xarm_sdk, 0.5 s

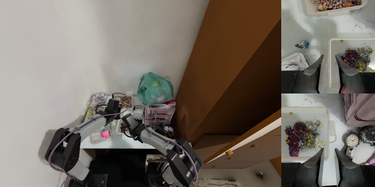R 313 -50 107, 77 -6 -63, -8 -100 1, 20. L 397 100 107, 72 -5 -70, -8 -100 0, 20. Camera -99 -61 866, 69 -1 -73, 0 -100 2
right.set_servo_cartesian([313.3, -50.2, 107.2, 179.5, -50.7, -3.9])
right.set_gripper_position(193)
left.set_servo_cartesian([397.4, 99.8, 107.0, -179.6, -45.8, -4.8])
left.set_gripper_position(197)

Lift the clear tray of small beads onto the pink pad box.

right.set_servo_cartesian([311.4, -47.6, 89.5, 179.7, -50.7, -4.1])
right.set_gripper_position(192)
left.set_servo_cartesian([407.0, 98.4, 88.0, -179.6, -45.4, -5.1])
left.set_gripper_position(189)
